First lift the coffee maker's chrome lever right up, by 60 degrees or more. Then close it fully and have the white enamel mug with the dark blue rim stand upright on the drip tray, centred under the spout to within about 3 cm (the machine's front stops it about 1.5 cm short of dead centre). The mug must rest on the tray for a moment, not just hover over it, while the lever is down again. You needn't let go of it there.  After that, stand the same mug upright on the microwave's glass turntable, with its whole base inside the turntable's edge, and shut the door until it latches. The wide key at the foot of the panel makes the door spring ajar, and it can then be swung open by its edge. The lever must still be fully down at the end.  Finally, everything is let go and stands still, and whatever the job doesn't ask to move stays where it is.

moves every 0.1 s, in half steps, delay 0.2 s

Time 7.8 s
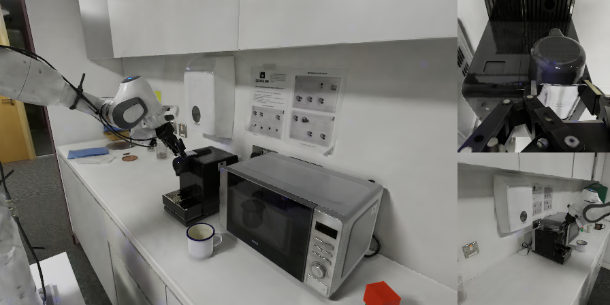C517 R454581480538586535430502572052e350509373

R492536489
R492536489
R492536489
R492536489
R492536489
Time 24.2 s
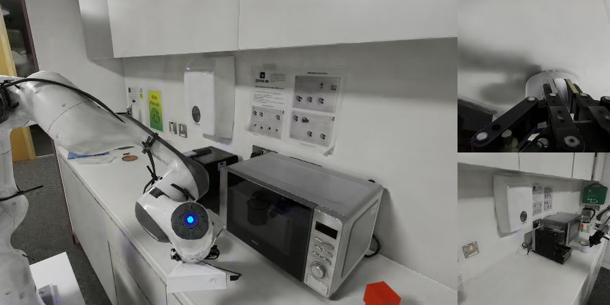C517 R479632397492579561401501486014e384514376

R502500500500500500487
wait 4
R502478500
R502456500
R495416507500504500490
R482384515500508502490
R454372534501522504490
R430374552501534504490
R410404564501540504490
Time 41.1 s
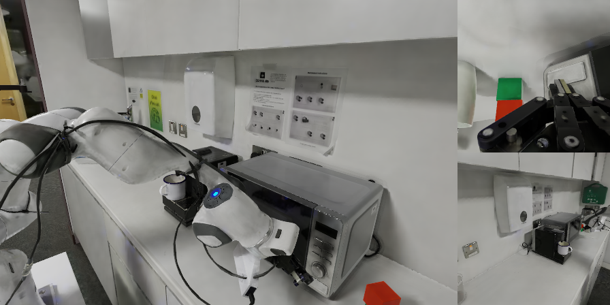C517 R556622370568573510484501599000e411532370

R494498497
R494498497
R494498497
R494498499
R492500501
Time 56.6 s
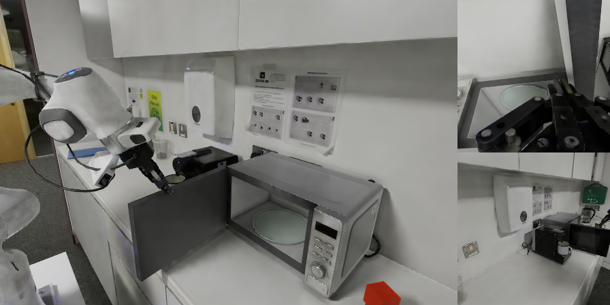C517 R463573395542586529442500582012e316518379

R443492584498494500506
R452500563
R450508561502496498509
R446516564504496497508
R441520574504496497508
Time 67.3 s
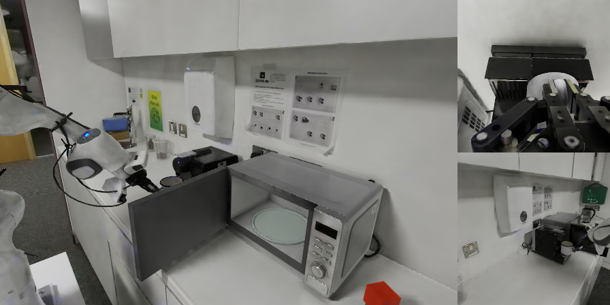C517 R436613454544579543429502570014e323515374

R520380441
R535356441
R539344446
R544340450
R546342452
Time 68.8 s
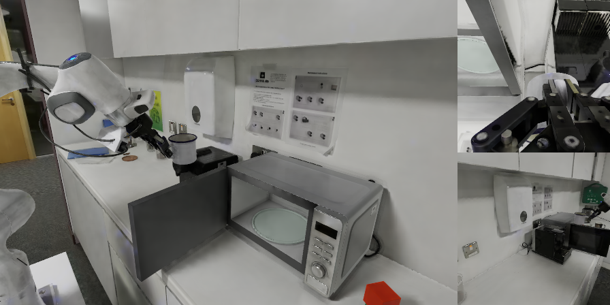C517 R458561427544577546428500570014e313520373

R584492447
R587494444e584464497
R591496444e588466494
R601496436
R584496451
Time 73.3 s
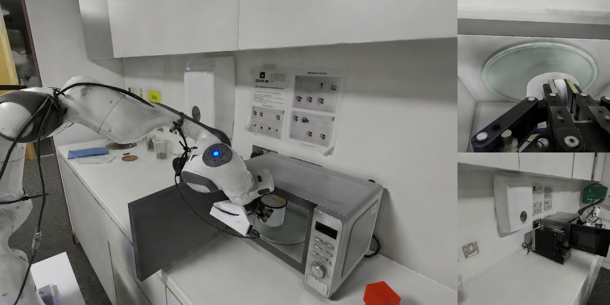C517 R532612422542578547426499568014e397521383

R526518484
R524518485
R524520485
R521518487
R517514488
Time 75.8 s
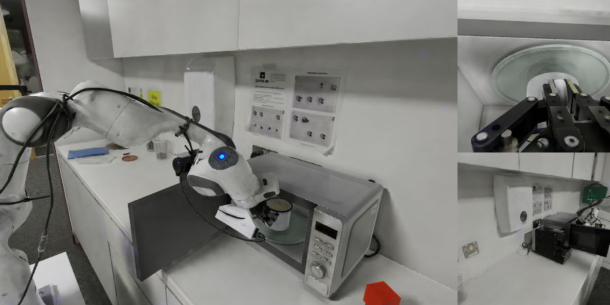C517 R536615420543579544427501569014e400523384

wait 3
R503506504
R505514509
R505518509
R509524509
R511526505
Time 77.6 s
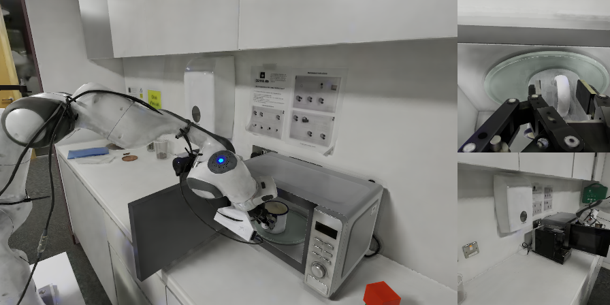C517 R535618422542579545427500569049e401524384

R508502501
R508496501
R506494501
R502496502
hold
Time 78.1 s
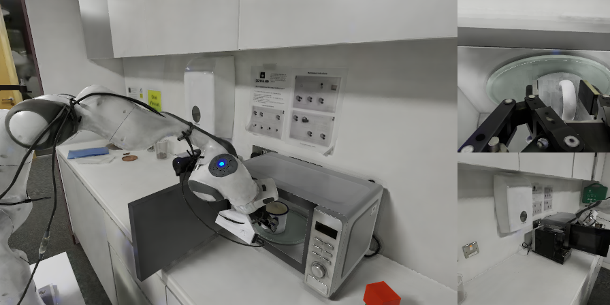C517 R536619422543579544427501569049e402525385

hold
R480490485
R464476469
R443458451
R419442440
R397416437
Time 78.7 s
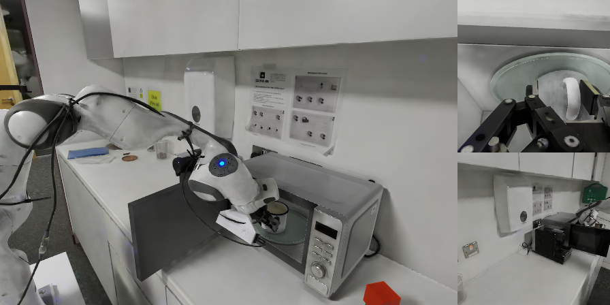C517 R536618419544578544428502569049e399523383

R380398435
R371388436
R391420452
R389424450
R397438455497500506500
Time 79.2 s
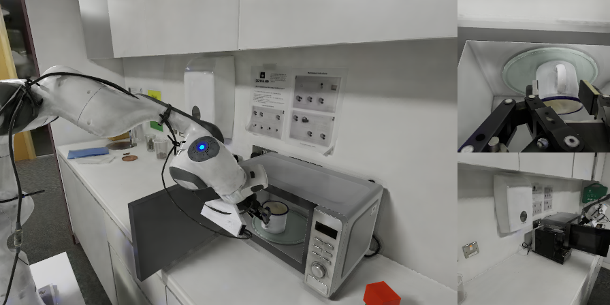C517 R525600408545577545428502569049e386515379

R401440455497500508500
R419460466499502508500
R439480478499502508500
R454498486499502508500
R462508491499502508500
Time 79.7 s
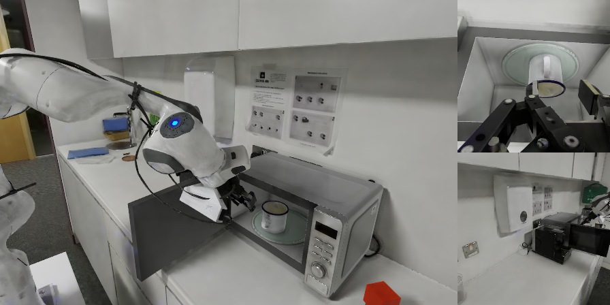C517 R514589403545577546427503568049e373511376

R469510492499502508500
R471508492499502506500
R475502493
R481498496
R488496500
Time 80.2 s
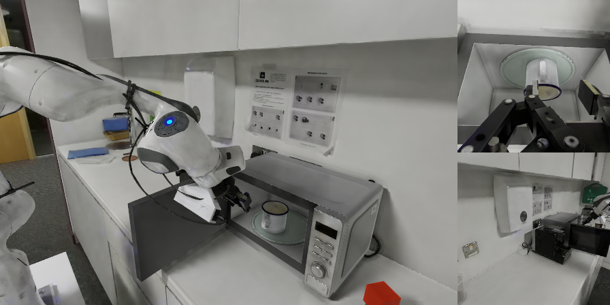C517 R511590402544578545427501569049e370510375

R494498501
hold
R503502504
R504502503
R506502501
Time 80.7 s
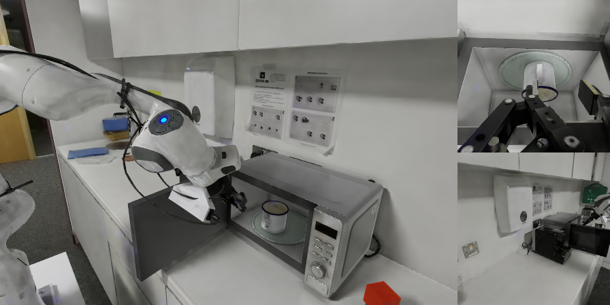C517 R509590401543578545427500569049e368510375

R506502499
R506502499
R506502499
R506502501
R506502501
R506500501
R506500499
R506500499
R506498499
R506498499
R506498499
R506498499
R504498499
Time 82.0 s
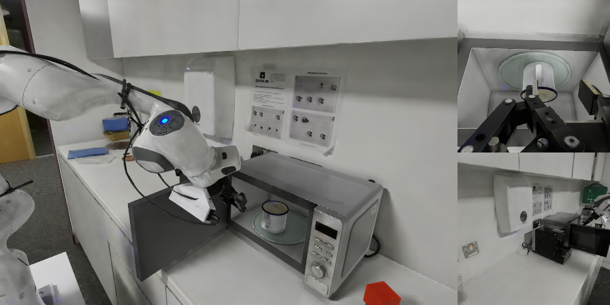C517 R509590401543578545427500569049e368510375

hold
hold
hold
hold
R480478505500500500488
R463456509500500500488
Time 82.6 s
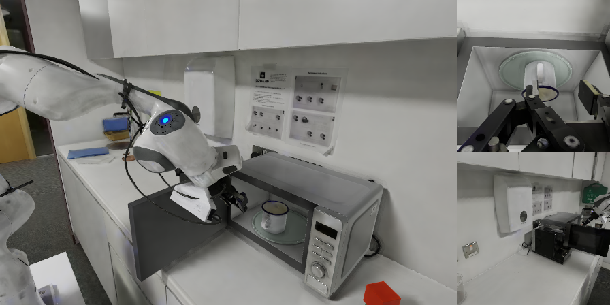C517 R510590401543578545427501569049e367510375

R432422517500500502471
R402396525500500502480
R369392533500500502465
R348402538501504504476
R372442525501504504486
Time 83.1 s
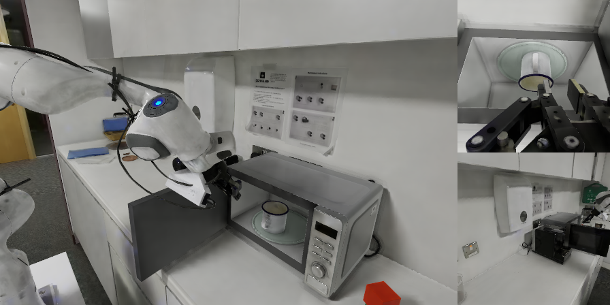C517 R502574405545578544428502569010e357509374

R378474522499508504500
R386500519497512506500
R384510523497516506500
R407512516497514504500
R407510514496516503500
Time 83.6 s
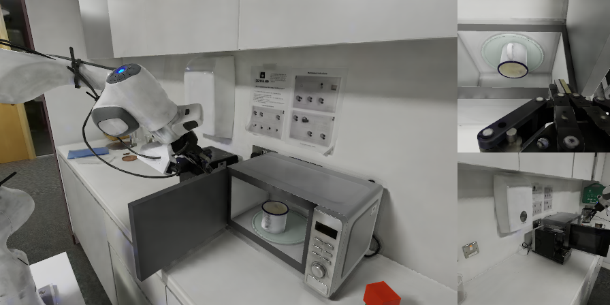C517 R486567412545578543431500572000e339510373

R405512513496518501500
R397512516494520501500
R414512509494516501500
R414524505494518499500e404542505
R412536504494520499500e402548503
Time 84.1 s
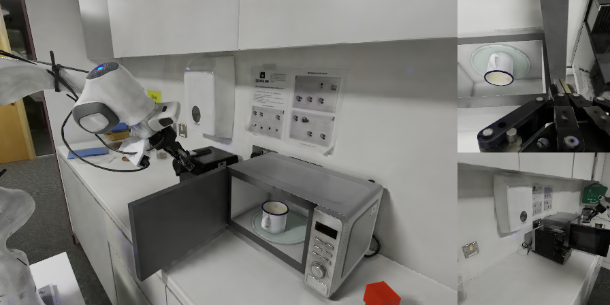C517 R471567419547579540436499577000e325514374

R414544505496520499500
R435564496496514499500
R461582483496510499500
R480582474498506498500
R505568459
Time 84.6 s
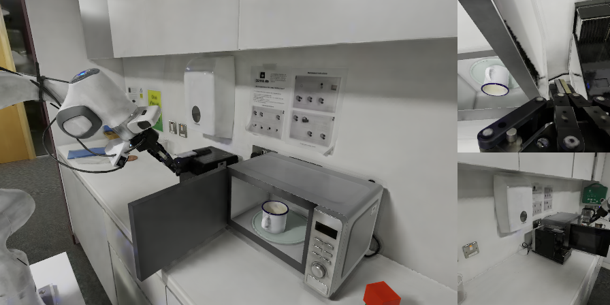C517 R460573421550579534443501582000e315519374

R523550448
R538530436
R549522429
R557516426
R565512425
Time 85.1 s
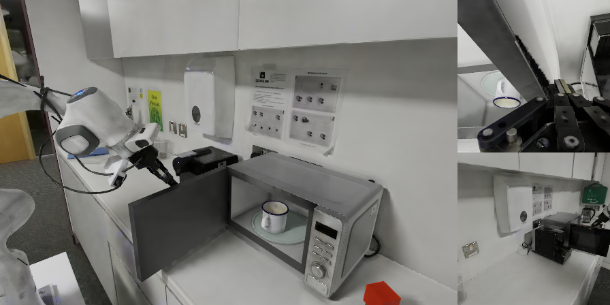C517 R465582410551579533445501584000e318517373

R569510424
R575508428
R580508431
R584508434
R566508451
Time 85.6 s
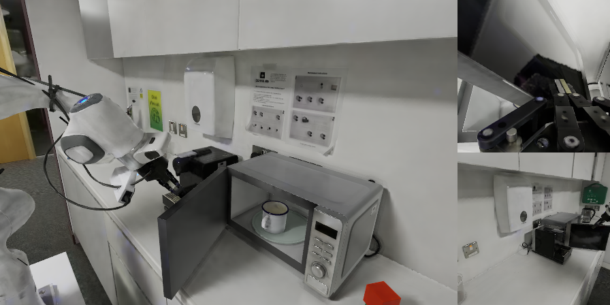C517 R476583398552579533445501584000e328513371

R571508458
R576506462
R585504458
R570504467
R577506472
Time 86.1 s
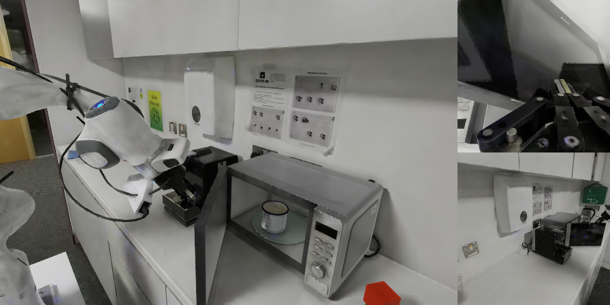C517 R489584390551579532445501584000e341510371

R584506477
R592504478
R575504484
R579506490
R584506495
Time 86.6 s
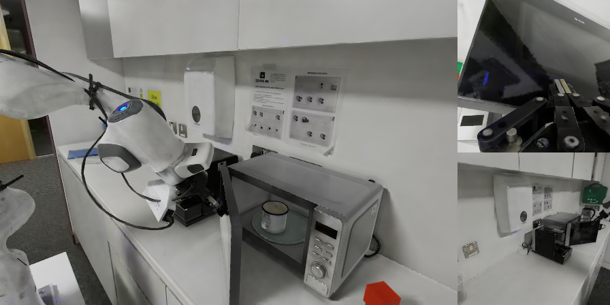C517 R503585384552579531446502584000e355509372

R595504498502496502500
R575502500503496504500
R579504506504494503500
R584504511504494503500
R593502514504494501500
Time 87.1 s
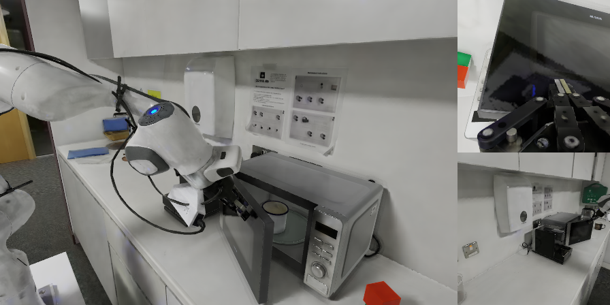C517 R519586383552580530446503584000e371511374

R574502512504496501500
R579504516504496503500
R579504520504496503500
R571500521504496503500
R568502525504498503500
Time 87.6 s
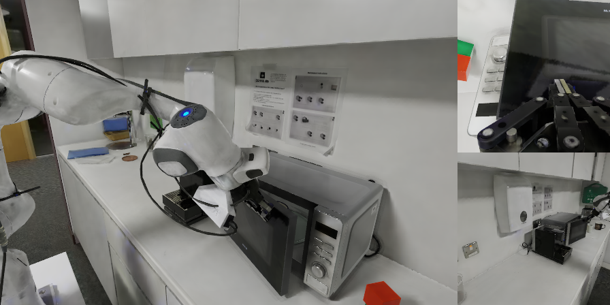C517 R531587384552580531446504584000e383514375

R560502526506498503500
R546500524506498503500
R536500526504498503500
R530498526504498503500
R525496525
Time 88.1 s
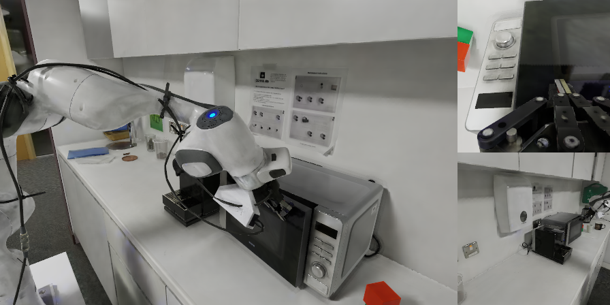C517 R541587386552580531445503583000e392518376

R528496529
R530496530
R532496532
R533496536
R535496538
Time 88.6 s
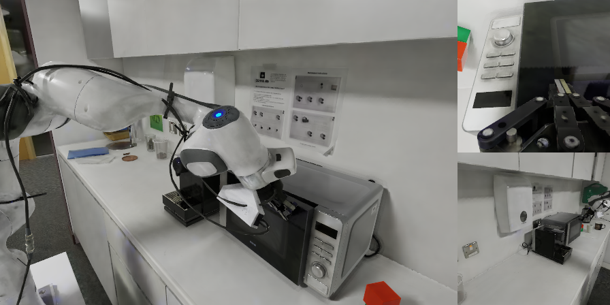C517 R543587387551580532444502583000e394519377

R536496540
R531496536
R526496531
R520496526
R515496522
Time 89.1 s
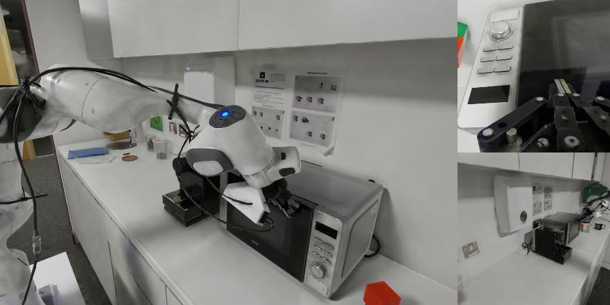C517 R546588390551580532444502583000e396520377

R513496522
R513496522
R513496522
R513496522
R513496522
R495490507
R477486491
R459474479504500501540
R444466471504500501540
R434464472504498501540
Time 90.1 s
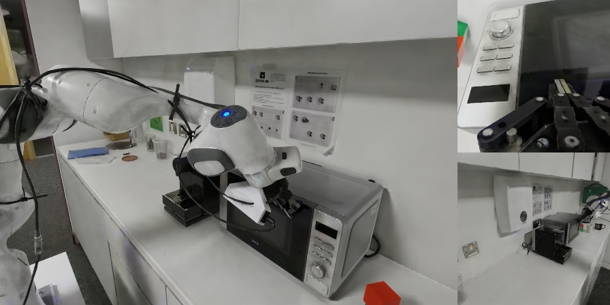C517 R546587389551580531445503583004e395520377

R428468475504498501530
R418468477503496504540
R410466476503496504540
R421474482503494504540
R436486488501494506536
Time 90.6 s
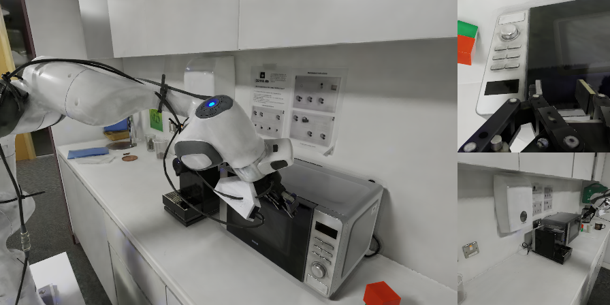C517 R538579383553579531447502585057e389516375

R451498494501494506527
R461506497501494506517
R467508498499494504508
R469506498499494504500
R473502497
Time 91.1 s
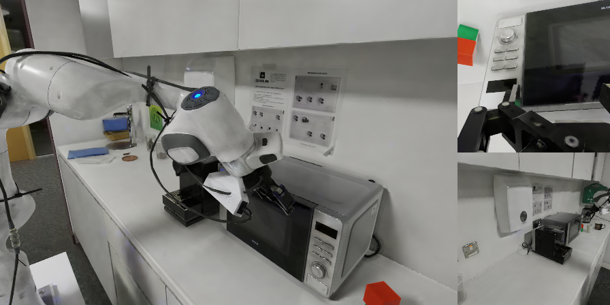C517 R534578382552579532446501584088e384514375

R482498498
R490496499
R496498503
hold
R504502501
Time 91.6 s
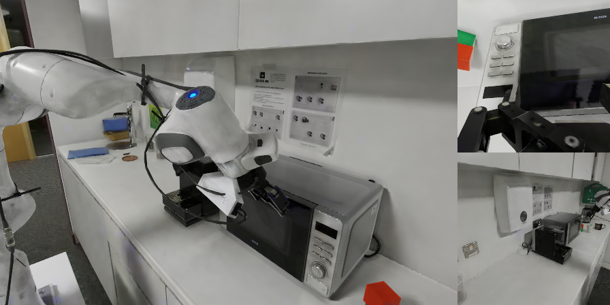C517 R531578382551580533444501583088e382514374

R504502499
R506502497
R506502497
R506502499
R506502499
R506502501
R506502499
R506502499
R506500499
R506498499
R506498499
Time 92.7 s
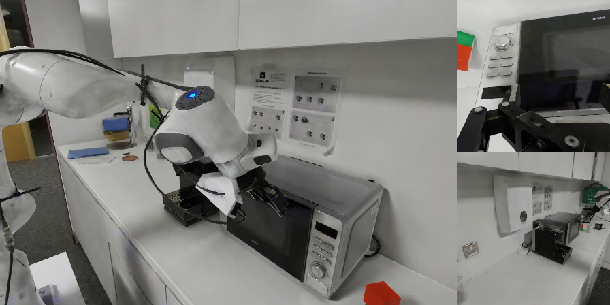C517 R531578382550580533444501583088e382513374

R506496499
R506496499
R504496499
R504498499
hold
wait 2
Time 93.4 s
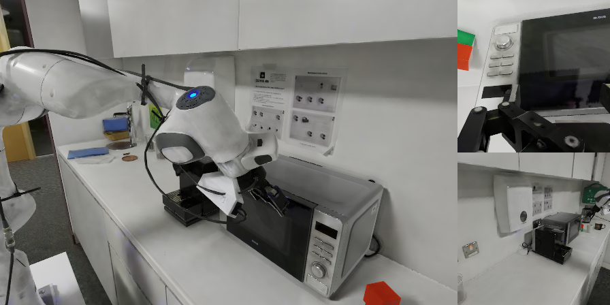C517 R531578382550580533444501583088e382514374

hold
hold
hold
hold
hold
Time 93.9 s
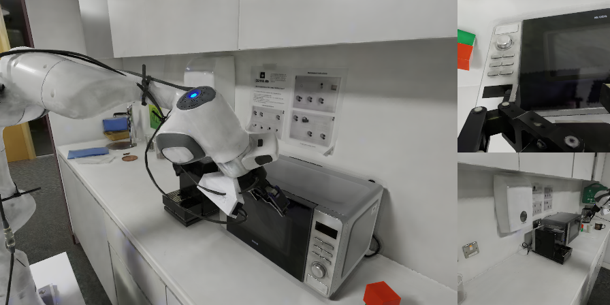C517 R531578382551580533444501583088e382514374

done
